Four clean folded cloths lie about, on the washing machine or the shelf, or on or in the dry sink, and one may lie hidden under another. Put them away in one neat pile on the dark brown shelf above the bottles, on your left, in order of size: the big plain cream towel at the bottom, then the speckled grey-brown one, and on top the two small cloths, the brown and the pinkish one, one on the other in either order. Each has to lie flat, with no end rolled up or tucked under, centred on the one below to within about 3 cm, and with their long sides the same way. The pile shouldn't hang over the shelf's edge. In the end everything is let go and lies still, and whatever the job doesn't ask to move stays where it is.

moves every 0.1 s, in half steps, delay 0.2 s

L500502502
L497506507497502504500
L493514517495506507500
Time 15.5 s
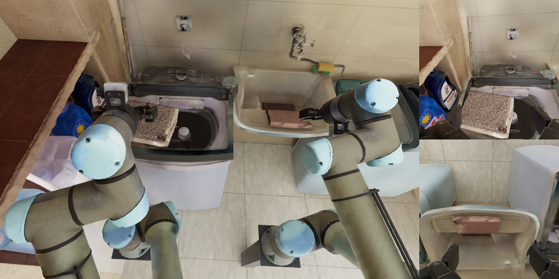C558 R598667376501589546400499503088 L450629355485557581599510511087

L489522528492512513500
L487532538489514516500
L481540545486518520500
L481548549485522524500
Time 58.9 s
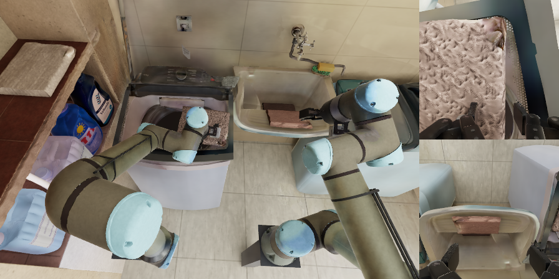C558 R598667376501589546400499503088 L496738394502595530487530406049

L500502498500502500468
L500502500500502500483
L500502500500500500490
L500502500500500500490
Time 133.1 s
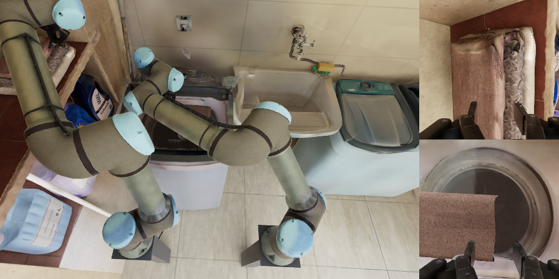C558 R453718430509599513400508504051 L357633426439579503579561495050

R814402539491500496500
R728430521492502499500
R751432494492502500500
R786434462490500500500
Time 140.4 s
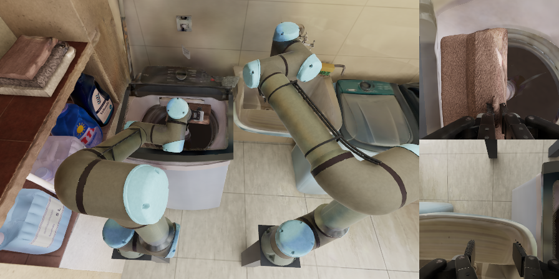C558 R571689416509600500400509503051 L479731420503586551494551414009

L503472517527502499490
L503474519525502497490
L503474519525500499490
L501474518525500497490
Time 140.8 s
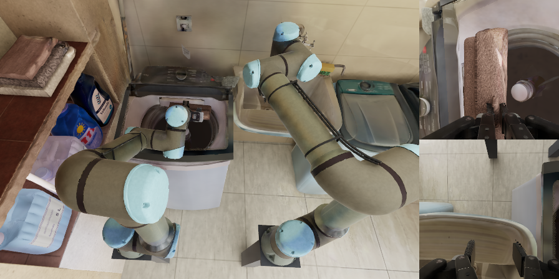C558 R571689416509600500400509503051 L479726423504576564494564424009

L501472518527500499490
L501474516525500499490
L502484511514500499490
L502494502
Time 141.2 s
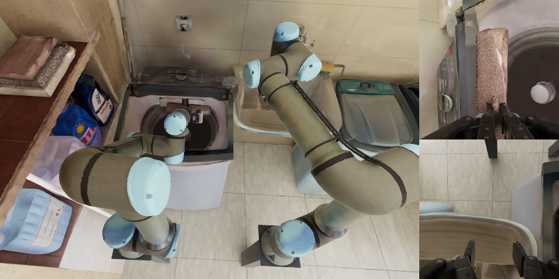C558 R571689416509600500400509503051 L479721427506565576495576435009

hold
hold
hold
hold
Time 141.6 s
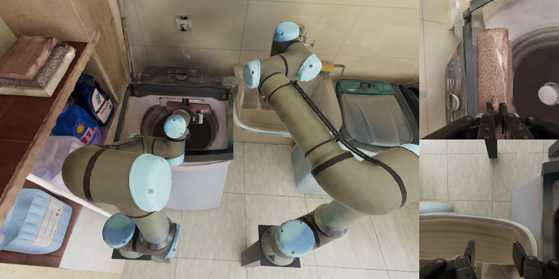C558 R571689416509600500400509503051 L479720428506562578496579438009

L490484510502494502490
L457446533505482505490
L410388558509466508490
L361326569515448509490
L324270558521436510490
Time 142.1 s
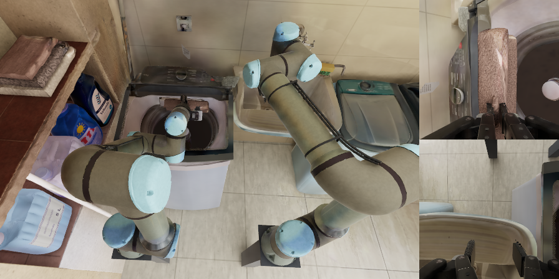C558 R571689416509600500400509503051 L475714431500561580498580439009

L380336530515454507490
L369310504517452509490
L351274472519444510491
L367294473519452508491
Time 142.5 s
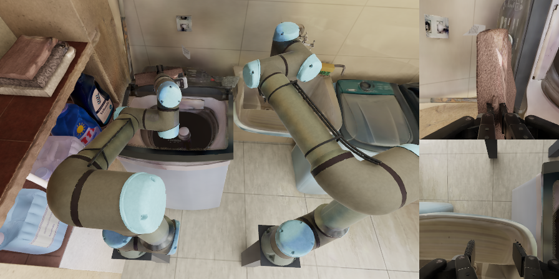C558 R571689416509600500400509503051 L449681440470552580512585449009

L377300442519452508491
L378292414521450508491
L393310421519456508491
L417346413515464505491
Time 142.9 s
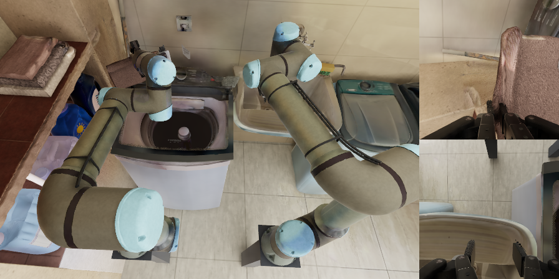C558 R571689416509600500400509503051 L421637431439538569521592468009

L434372416513470505491
L433364412515468505491
L471440458507486503491
L494484489
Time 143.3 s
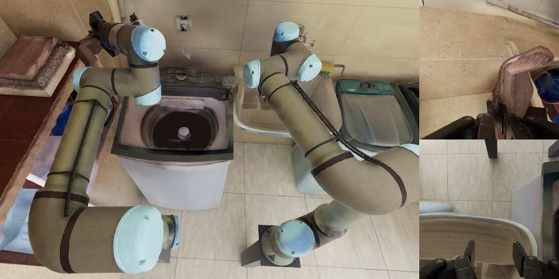C558 R571689416509600500400509503051 L409614417426531559524595480009

hold
hold
hold
hold
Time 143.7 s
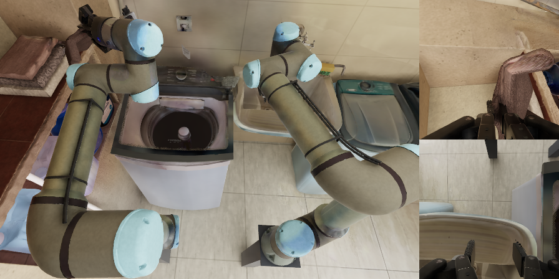C558 R571689416509600500400509503051 L407609414423529557523596483009

hold
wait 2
L502508509498502500491
L509530528498508498491
L522564557496516497491
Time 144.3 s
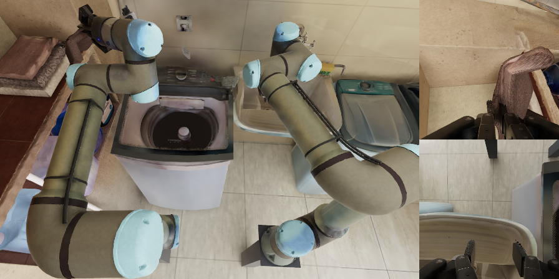C558 R571689416509600500400509503051 L407609413423529557523596483009

L535598582495524495491
L549626599493530497491
L559650607493536495491
L569668609493542495491
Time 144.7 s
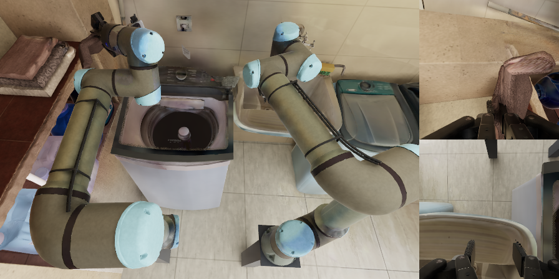C558 R571689416509600500400509503051 L412624426432532566523595477009

L581678599493546495491
L590682584494548497491
L596680565494550497491
L599672545496550497491
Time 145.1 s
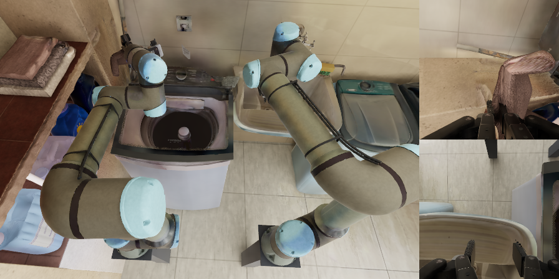C558 R571689416509600500400509503051 L424651442451537579519593469009

L599660525498550500491
L597644506500546500491
L589624490500542500491
L581602481500536500491
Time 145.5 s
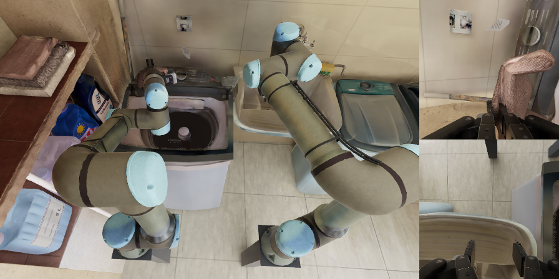C558 R571689416509600500400509503051 L443681450478539590509592463009

L567582478502532500491
L551560479502524500491
L529536485502514500491
L511516494
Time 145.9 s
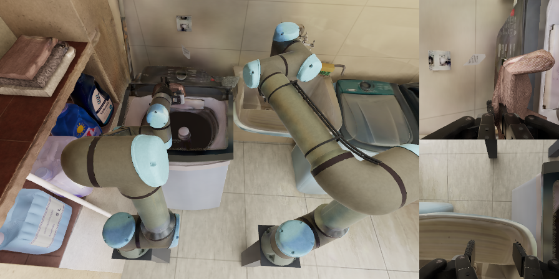C558 R571689416509600500400509503051 L458700446500538593500593462009

L504506499
hold
hold
hold
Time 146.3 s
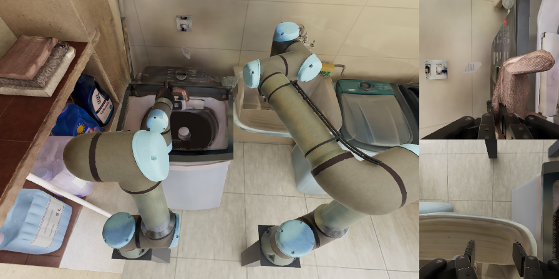C558 R571689416509600500400509503051 L459702445502537593499593463009

hold
hold
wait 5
L498506500494500499491
L498514500488500500491
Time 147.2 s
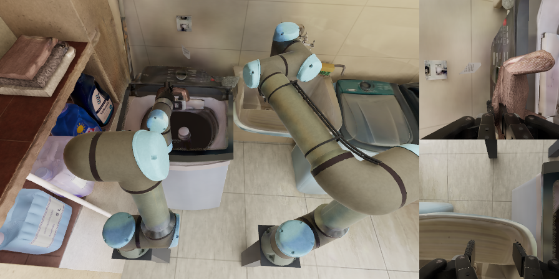C558 R571689416509600500400509503051 L460702445502537593499593463009

L498520498482500501491
L497526495478500500491
L498534489473500501491
L497538485469500500491
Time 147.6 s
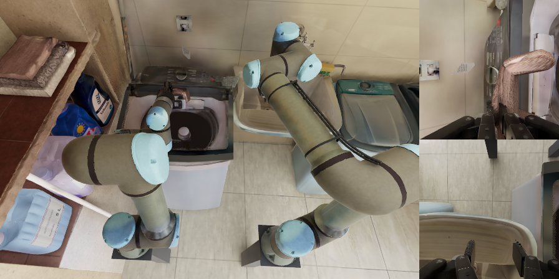C558 R571689416509600500400509503051 L459706445502546589499589454009

L496538477467500502491
L498538469463498501491
L495538460461498501491
L498534455461500501491
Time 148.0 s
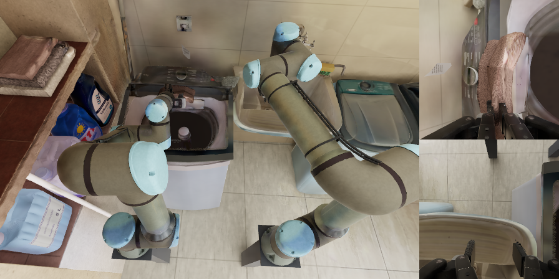C558 R571689416509600500400509503051 L459712441502561579499579439009

L498530447463500501491
L499526441463500501491
L498522435463500501491
L499518431465500500491
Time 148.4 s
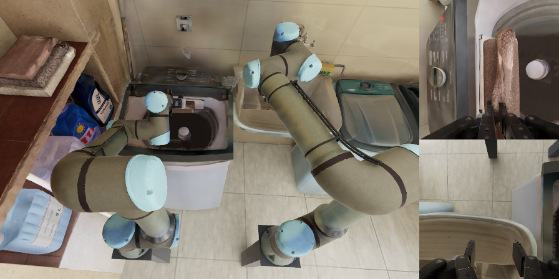C558 R571689416509600500400509503051 L459720431501581559498559419009

L498512433467500500491
L498508436471500501491
L497504442475500501491
L497502449479500502491
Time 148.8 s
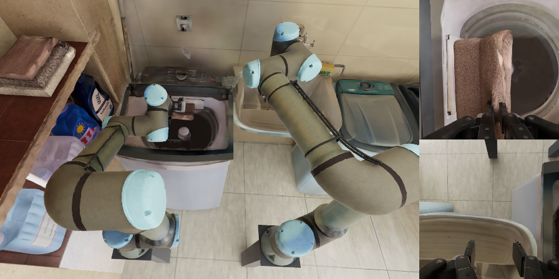C558 R571689416509600500400509503051 L459724419501592540498540408009

L499500461486500501491
L500498478492500500491
L500498492
hold
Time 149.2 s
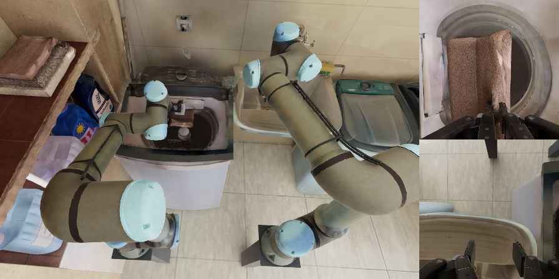C558 R571689416509600500400509503051 L459724412500595531498531405009

hold
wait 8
L501494506513500498491
L501490514527500499491
L501486518537500499491
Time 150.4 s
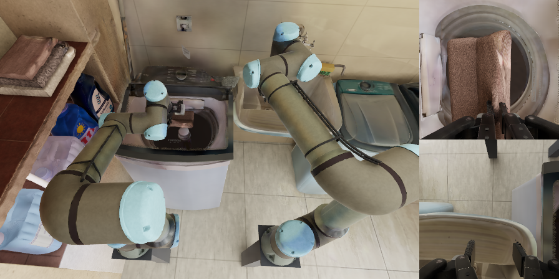C558 R571689416509600500400509503051 L459724411501595531498531405009

L500488520539500499491
L501488518539500499491
L501488518539500499491
L501486518537500499491
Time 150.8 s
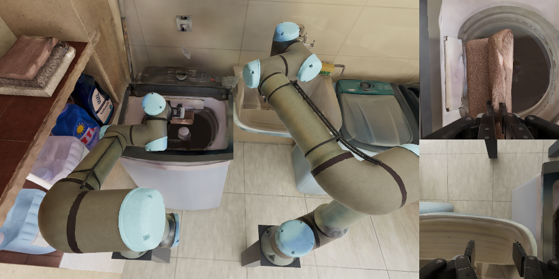C558 R571689416509600500400509503051 L459721415501584554498554416009

L500488520537500499491
L501490518537500499491
L501490518537500499491
L502496511523500498491
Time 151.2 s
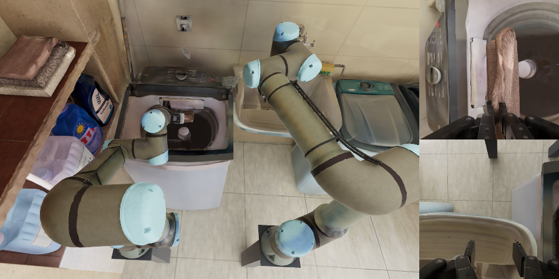C558 R571689416509600500400509503051 L459718418502571570498570429009

L501500504508500500491
hold
hold
hold
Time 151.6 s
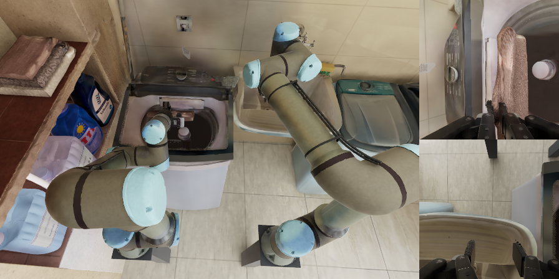C558 R571689416509600500400509503051 L459717420502561579499579439009

hold
L497458538514498501491
L488362616542492502491
L484278674567488500491
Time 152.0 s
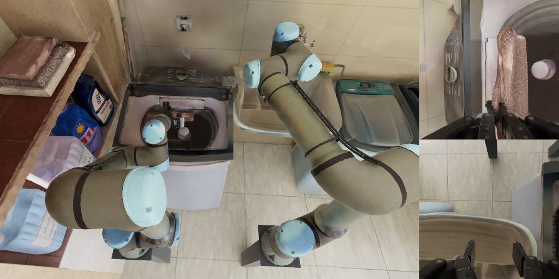C558 R571689416509600500400509503051 L459716421502560580498580440009

L488334626549490499491
L494390576533494498491
L499462526512498500491
L500470520510498500491
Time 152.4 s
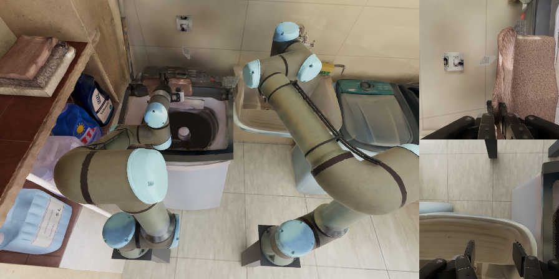C558 R571689416509600500400509503051 L456687444497534594501594466009

L500504500
hold
hold
hold
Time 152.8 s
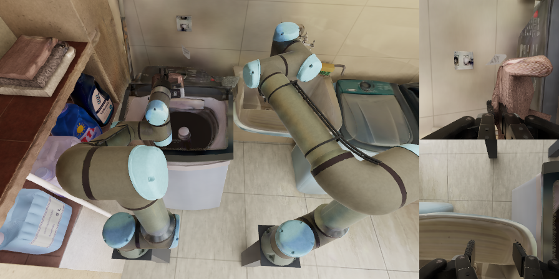C558 R571689416509600500400509503051 L456683447496529596501596471009

hold
hold
hold
hold
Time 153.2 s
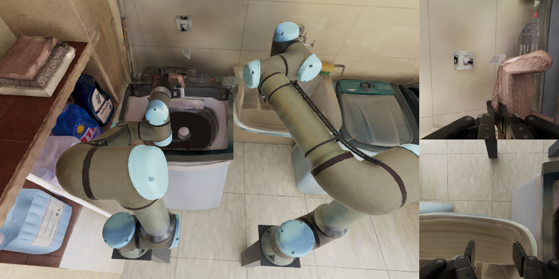C558 R571689416509600500400509503051 L456683447496529596501596471009

hold
L506542499496504501491
L520616494486512499491
L525646486482516501491
L516596489488510500491
L505528495
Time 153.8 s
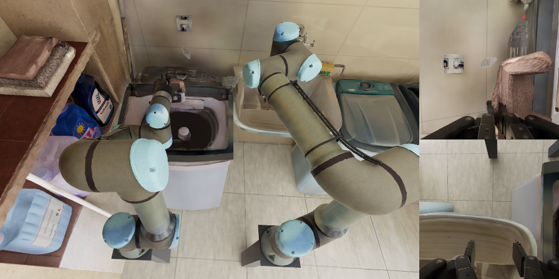C558 R571689416509600500400509503051 L459699446501536593500593464009

hold
hold
hold
hold
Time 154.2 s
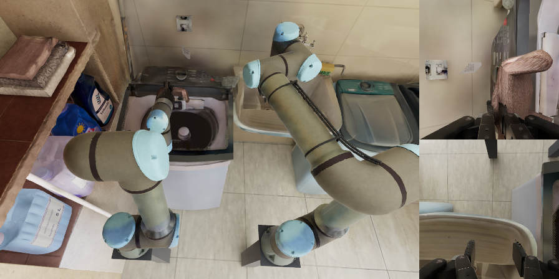C558 R571689416509600500400509503051 L459702445502537593499593463009

L500502500498500500491
L500506500494500501491
L498514500488500500491
L498520498484500501491
L497528493478500500491
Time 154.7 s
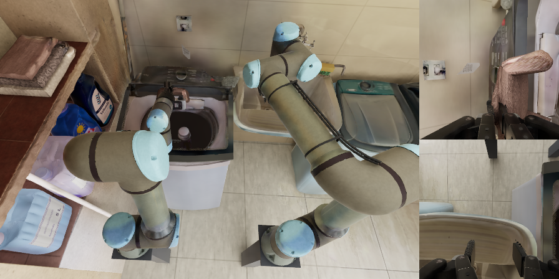C558 R571689416509600500400509503051 L460703445502539592499592461009

L496534489473500501491
L497538485467500500491
L496542479465500502491
L496542469463498501491
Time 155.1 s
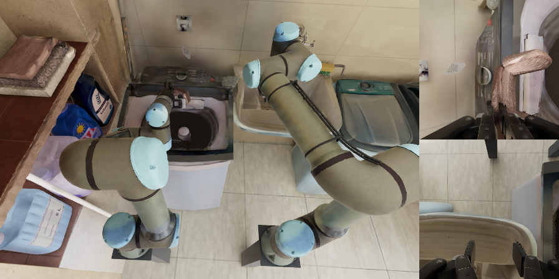C558 R571689416509600500400509503051 L459708444502552586499586448009

L496540458463498501491
L499538453461500501491
L498532447461500501491
L499528441461500501491
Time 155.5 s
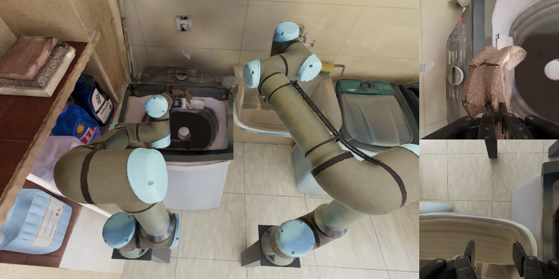C558 R571689416509600500400509503051 L459716438501570571499571430009

L498522435463500501491
L498518433465502502491
L498514433467502502491
L498508435471500501491
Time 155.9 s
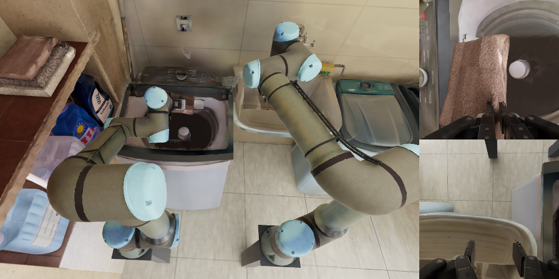C558 R571689416509600500400509503051 L459722426501586552498552414009

L499506441475500501491
L499502451482500501491
L501500464486500501491
L500498478492500500491
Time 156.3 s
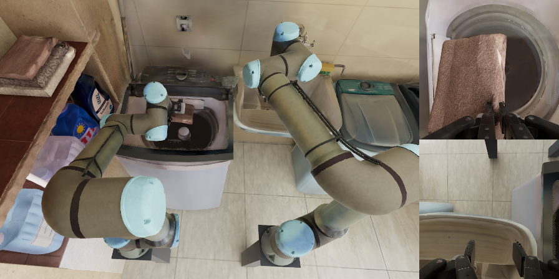C558 R571689416509600500400509503051 L459724415501594535498535406009

L500496490
L498496500
hold
hold
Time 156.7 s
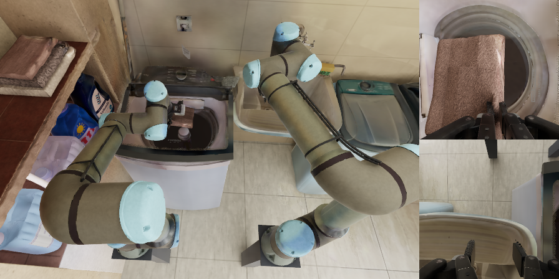C558 R571689416509600500400509503051 L459724411500595530497530405009

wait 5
L506506491
L512512482
L517518475
L517518475
L517518475
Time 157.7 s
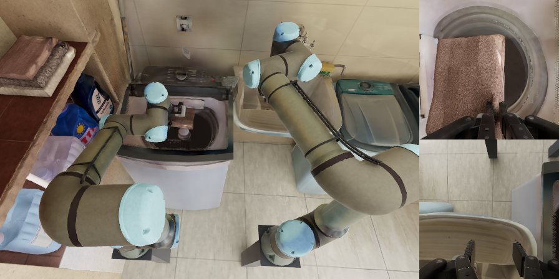C558 R571689416509600500400509503051 L460726409501595530497530405009

L517518477
L517518477
L517518477
L515518474
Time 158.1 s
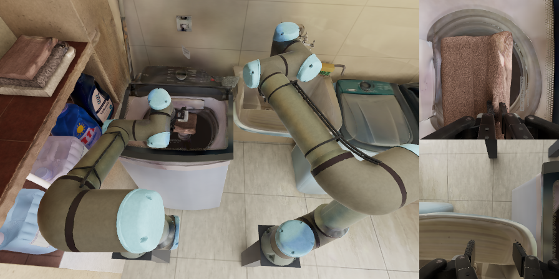C558 R571689416509600500400509503051 L462728405501595530497530405009

L515516476
L514516478
L514514480
L512514482
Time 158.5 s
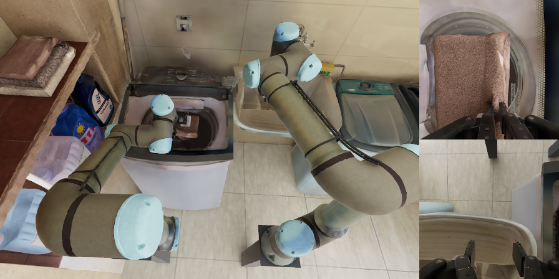C558 R571689416509600500400509503051 L465731401501595530497530405009

L508510481
L505510483
L503508482
L503508484
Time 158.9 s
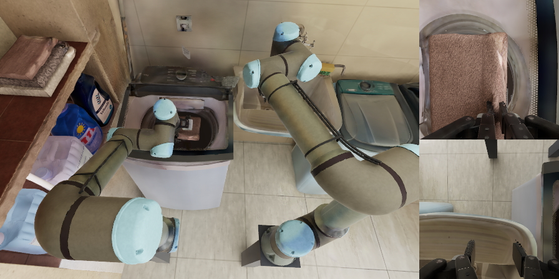C558 R571689416509600500400509503051 L467733398501595530497530405009

L503506484
L503506486
L502506488
L502506490
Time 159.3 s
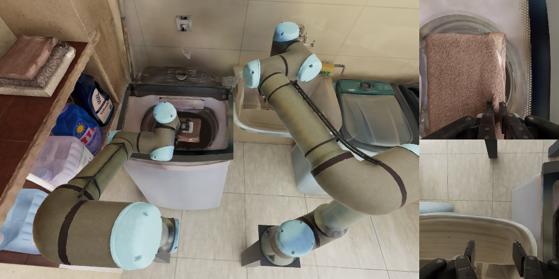C558 R571689416509600500400509503051 L467734396501595530497530405009

L502504490
L502504490
L502504490
L502506490
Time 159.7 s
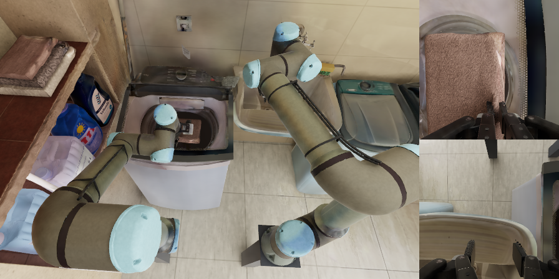C558 R571689416509600500400509503051 L467734394501595531497531405009

L501504492
L501504492
L501504494
L501504492
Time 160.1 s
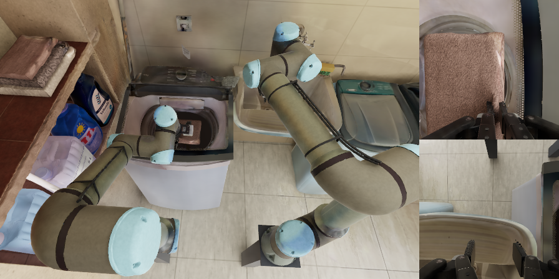C558 R571689416509600500400509503051 L468735393501595530497530405009

L501504492
L501504492
L501504492
L501504494
